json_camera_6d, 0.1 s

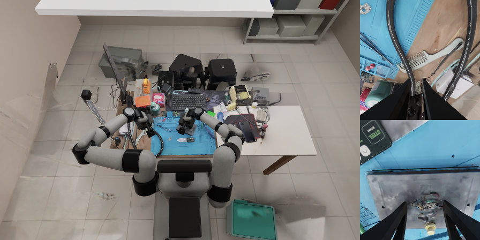R 48 48 1369, 1 50 87, -92 -34 20, 45. L -215 46 1211, -4 44 90, -87 42 -25, 15. Camera 1228, 0 -51 -86
{"right": {"position": [0.048, 0.048, 1.369], "rotation": [-0.395, 0.798, -0.455, -0.918, -0.340, 0.202], "gripper": 0.045}, "left": {"position": [-0.215, 0.046, 1.211], "rotation": [0.484, 0.794, -0.367, -0.874, 0.419, -0.246], "gripper": 0.015}}

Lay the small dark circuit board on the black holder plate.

{"right": {"position": [0.050, 0.045, 1.368], "rotation": [-0.399, 0.797, -0.453, -0.917, -0.342, 0.205], "gripper": 0.051}, "left": {"position": [-0.215, 0.046, 1.211], "rotation": [0.484, 0.794, -0.368, -0.874, 0.419, -0.246], "gripper": 0.017}}
